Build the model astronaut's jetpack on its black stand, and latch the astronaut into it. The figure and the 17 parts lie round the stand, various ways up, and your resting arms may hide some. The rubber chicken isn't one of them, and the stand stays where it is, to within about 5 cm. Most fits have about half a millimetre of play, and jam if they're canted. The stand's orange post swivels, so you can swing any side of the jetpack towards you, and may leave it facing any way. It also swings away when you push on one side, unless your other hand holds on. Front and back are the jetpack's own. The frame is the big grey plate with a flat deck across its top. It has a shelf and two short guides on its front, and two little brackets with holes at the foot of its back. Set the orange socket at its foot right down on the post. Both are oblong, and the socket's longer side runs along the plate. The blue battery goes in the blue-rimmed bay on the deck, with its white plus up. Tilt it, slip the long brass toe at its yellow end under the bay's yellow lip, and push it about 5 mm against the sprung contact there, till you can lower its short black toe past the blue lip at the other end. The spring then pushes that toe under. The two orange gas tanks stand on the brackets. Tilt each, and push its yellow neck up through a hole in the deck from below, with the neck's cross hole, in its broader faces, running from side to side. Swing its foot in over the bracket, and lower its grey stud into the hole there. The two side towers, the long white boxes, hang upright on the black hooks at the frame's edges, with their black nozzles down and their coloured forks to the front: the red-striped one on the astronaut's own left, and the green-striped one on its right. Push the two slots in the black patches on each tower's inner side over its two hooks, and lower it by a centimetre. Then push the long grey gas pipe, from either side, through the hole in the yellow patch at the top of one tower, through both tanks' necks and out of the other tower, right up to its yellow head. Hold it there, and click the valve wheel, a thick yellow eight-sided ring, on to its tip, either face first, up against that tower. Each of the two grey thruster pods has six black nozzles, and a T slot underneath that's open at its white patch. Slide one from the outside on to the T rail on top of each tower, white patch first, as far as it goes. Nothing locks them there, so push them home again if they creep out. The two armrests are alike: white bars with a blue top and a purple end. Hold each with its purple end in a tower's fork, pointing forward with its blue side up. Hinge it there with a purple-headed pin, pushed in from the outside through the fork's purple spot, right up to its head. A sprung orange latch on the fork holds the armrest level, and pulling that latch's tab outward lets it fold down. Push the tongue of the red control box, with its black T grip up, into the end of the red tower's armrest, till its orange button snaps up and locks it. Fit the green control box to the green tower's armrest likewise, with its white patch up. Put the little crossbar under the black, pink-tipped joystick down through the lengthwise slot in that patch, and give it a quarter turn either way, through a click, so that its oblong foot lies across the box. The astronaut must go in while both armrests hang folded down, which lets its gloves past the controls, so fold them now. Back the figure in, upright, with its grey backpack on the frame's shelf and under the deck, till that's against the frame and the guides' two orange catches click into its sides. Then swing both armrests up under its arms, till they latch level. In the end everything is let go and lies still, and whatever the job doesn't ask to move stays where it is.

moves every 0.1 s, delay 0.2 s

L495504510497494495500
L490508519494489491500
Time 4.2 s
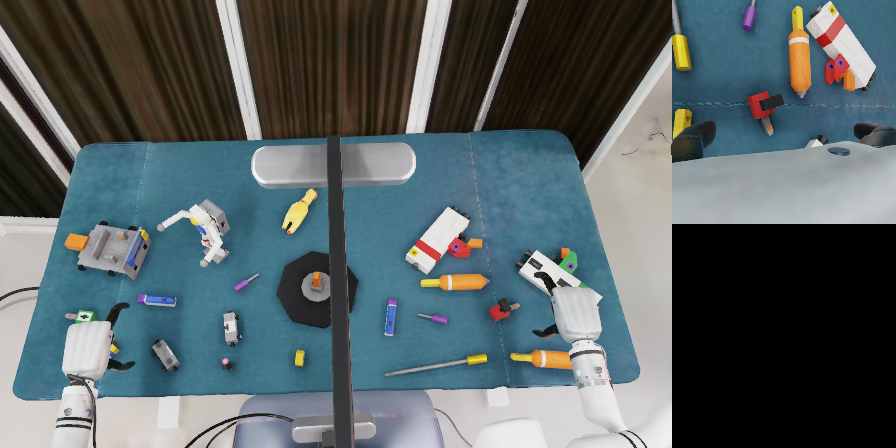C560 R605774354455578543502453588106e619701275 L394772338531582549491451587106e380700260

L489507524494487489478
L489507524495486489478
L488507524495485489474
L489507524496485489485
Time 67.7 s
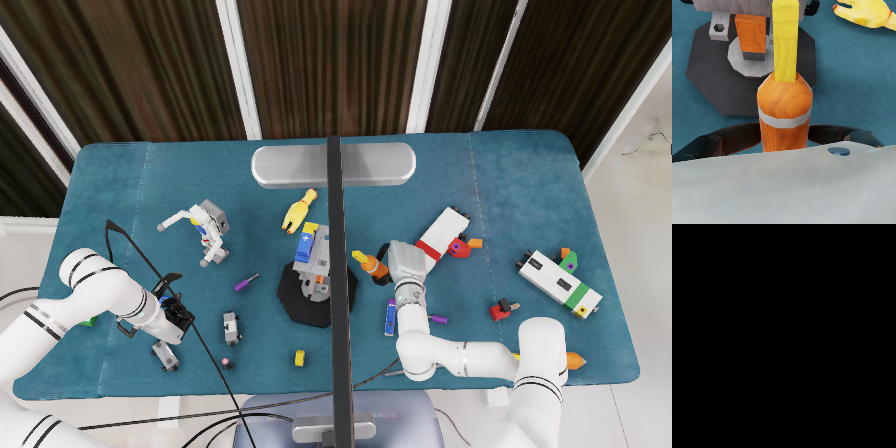C560 R521787381435573521521491597036e584725311 L422750355520541589485591461048e386675284

R478492506500500511490
R477492505500500510490
R481494504501500508490
R489495503501500505490
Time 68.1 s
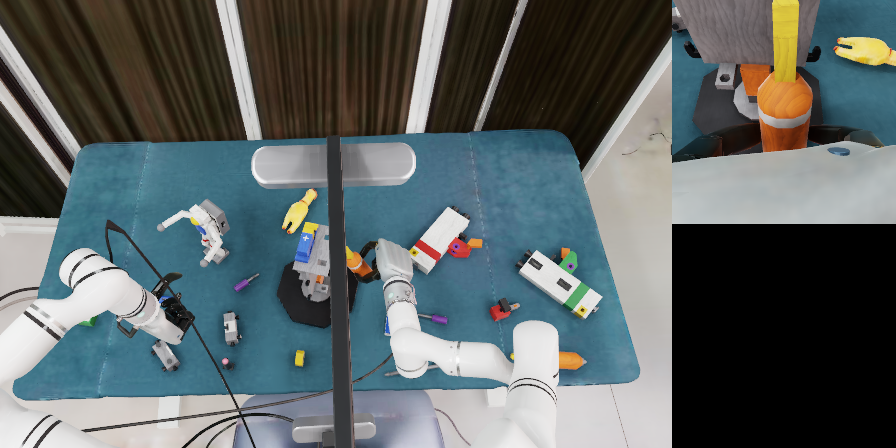C560 R512786382424562520523496597036e581728311 L422750355520541589485591461048e386675284

R492496503501500504490
R492495504501500504490
R490496503500500504490
R491495504500500504490
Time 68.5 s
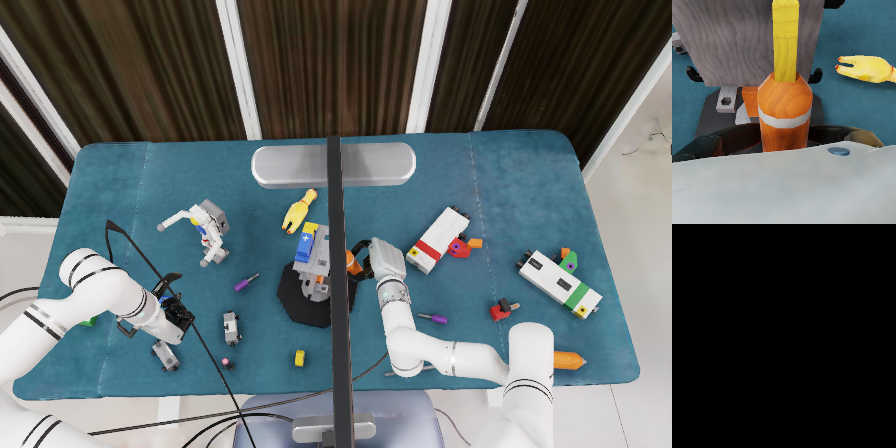C560 R507785382420556520523498597036e580729310 L422750355520541589485591461048e386675284

R491495504501500504490
R492495504501500504490
R491496503500500503490e496496505
R494496503e497495506
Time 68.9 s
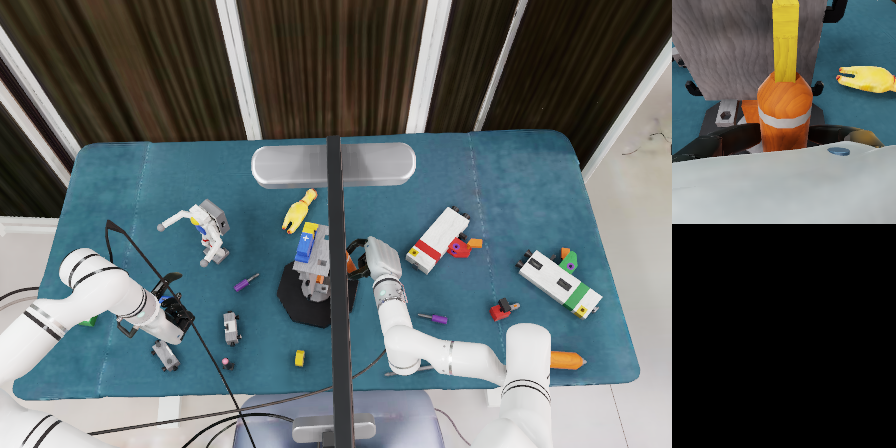C560 R504784383417552520523500597036e578730310 L422750355520541589485591461048e386675284

R498497502
R501497502
R500498501
R500498501
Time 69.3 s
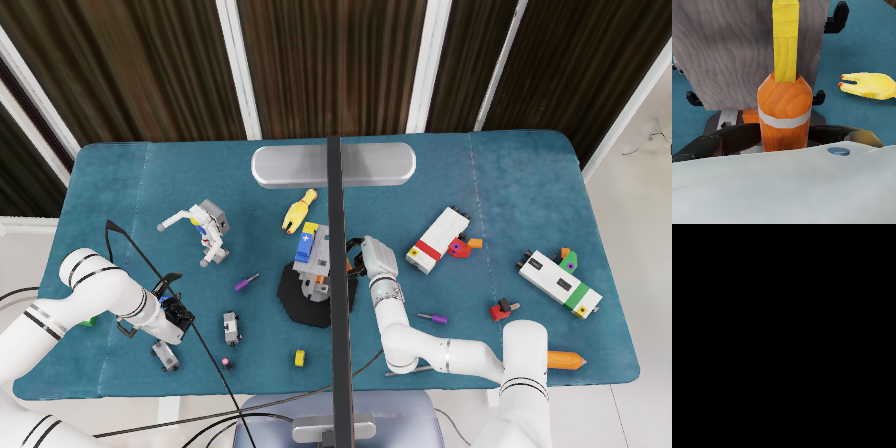C560 R503784383416550520523501597036e577729312 L422750355520541589485591461048e386675284

R499498501
R499498501
R500498501
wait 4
R499496501501500502490
R498493501501499504490
R498493501501499503490
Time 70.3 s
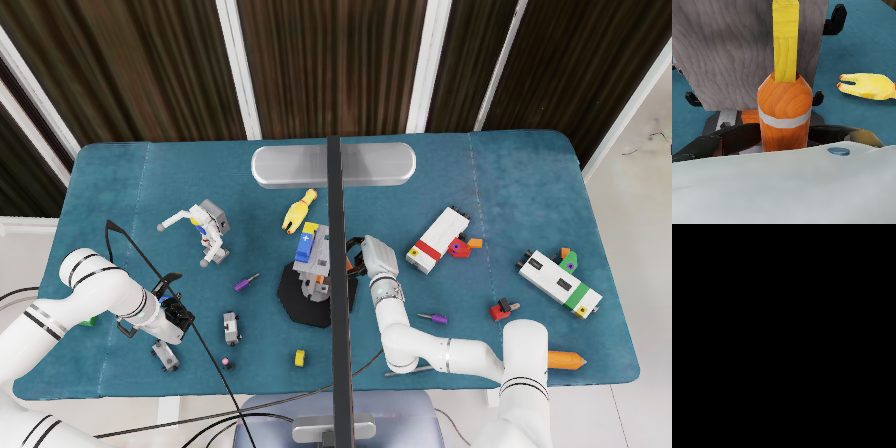C560 R502783384416550520523500597036e578729312 L422750355520541589485591461048e386675284

R499494501
R498494501
R499494501
R499496500
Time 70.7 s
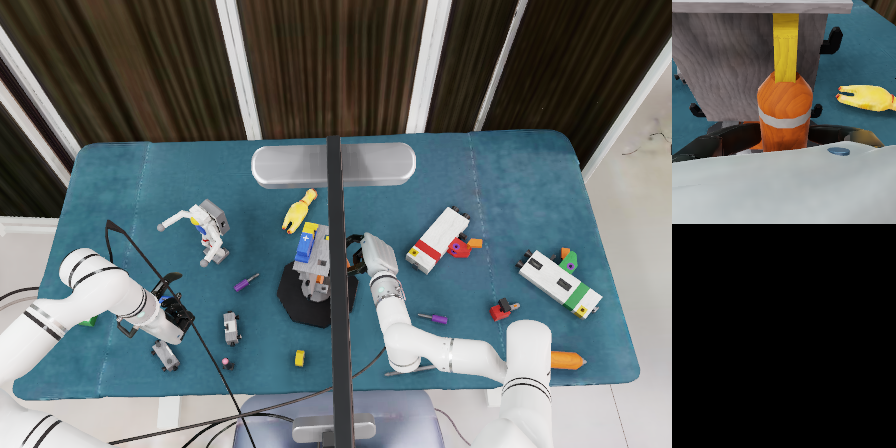C560 R501780384414546520523500597036e579728311 L422750355520541589485591461048e386675284

hold
hold
hold
R499496501500500502490
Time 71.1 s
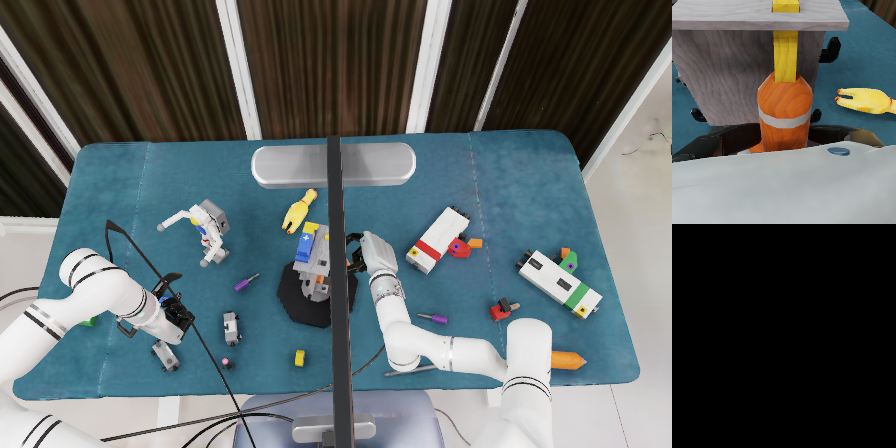C560 R501779384414546520523500597036e579728312 L422750355520541589485591461048e386675284

R497492501
R497490501501500503490
R497490501501501503490
R498490501
R498491501501500502490
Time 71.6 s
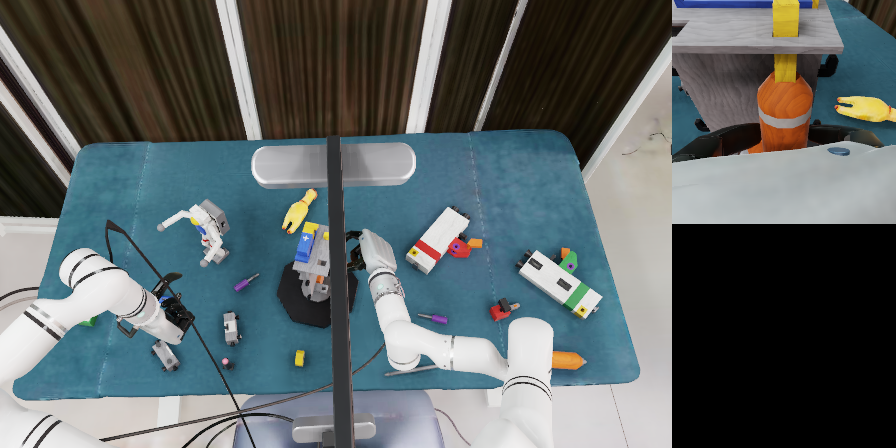C560 R500776384412543520523500597036e579727312 L422750355520541589485591461048e386675284

R497491501
R498491501
R500494501
R500497500
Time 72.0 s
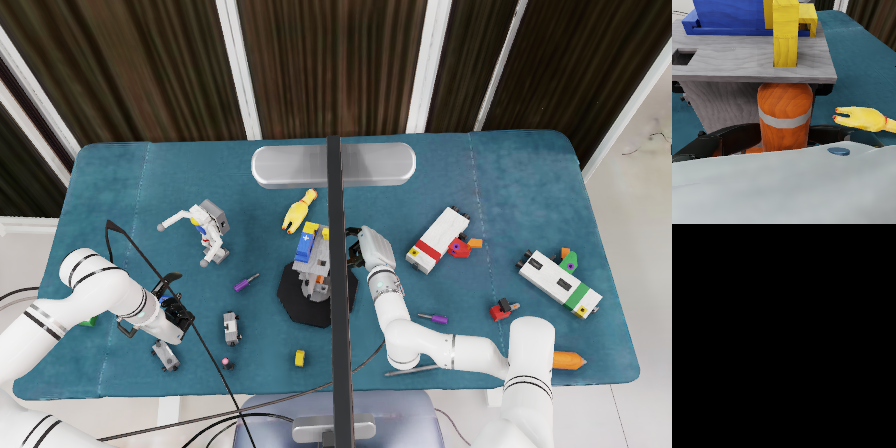C560 R499772385411541521523500597036e579727312 L422750355520541589485591461048e386675284

hold
hold
hold
R498500501501501505490
